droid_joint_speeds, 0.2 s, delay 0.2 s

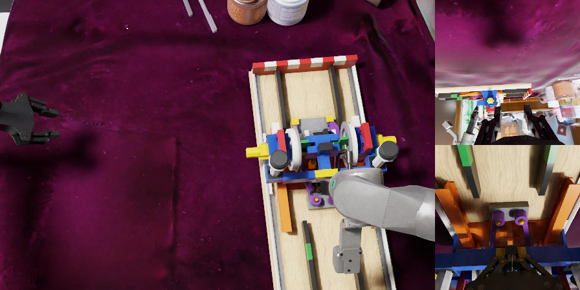R joints 90 50 -120 -110 -46 -18 49, 405 -177 77, 32 4 -95, -15 99 0, 0. L joints -92 58 127 -56 114 17 66, 471 331 144, 15 -69 -70, 98 22 0, 33. Camera 126 13 1113, 32 2 -95, 6 -100 0

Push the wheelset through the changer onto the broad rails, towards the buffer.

[-0.01, -0.05, 0.01, 0.10, -0.04, -0.02, -0.07, 1.00, 0.00, 0.00, 0.00, 0.00, 0.00, 0.00, 0.00, 0.53]
